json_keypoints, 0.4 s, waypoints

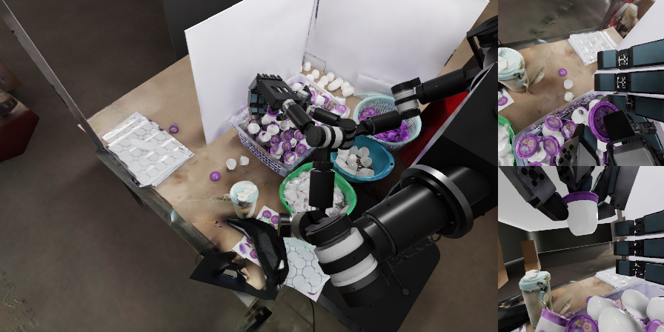R 533 55 304, -4 100 9, -67 -9 74, 70, tips -114 -53 138, -126 -133 138, -102 -154 138, -78 -173 131. L 506 65 309, 0 32 -95, 97 23 8, 26, tips -112 65 131, -110 114 128, -71 114 125, -50 134 118. Camera 53 681 1208, 35 -38 -86, -74 -68 0
{"right": {"points": [537.8, -63.9, 293.5, 563.2, 59.7, 271.1, 502.6, 51.2, 337.5], "thumb": [-114.2, -53.1, 138.4], "index": [-125.9, -132.8, 138.2], "middle": [-102.1, -153.8, 138.4], "ring": [-78.3, -173.4, 130.8]}, "left": {"points": [506.2, 26.5, 423.0, 528.4, 70.4, 311.1, 483.9, 59.9, 307.5], "thumb": [-111.9, 65.0, 131.3], "index": [-110.2, 113.9, 127.9], "middle": [-71.3, 113.6, 124.7], "ring": [-50.4, 134.4, 118.5]}}

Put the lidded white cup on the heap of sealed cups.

{"right": {"points": [537.9, -64.2, 301.4, 562.7, 59.4, 278.9, 503.2, 51.1, 344.8], "thumb": [-112.9, -53.4, 138.3], "index": [-126.5, -133.4, 138.2], "middle": [-102.4, -154.2, 138.3], "ring": [-78.5, -173.7, 130.8]}, "left": {"points": [506.1, 27.2, 424.3, 528.8, 70.7, 312.5, 484.9, 60.2, 308.7], "thumb": [-111.7, 64.5, 131.6], "index": [-110.3, 114.1, 128.2], "middle": [-71.7, 114.1, 124.9], "ring": [-50.2, 134.1, 118.4]}}
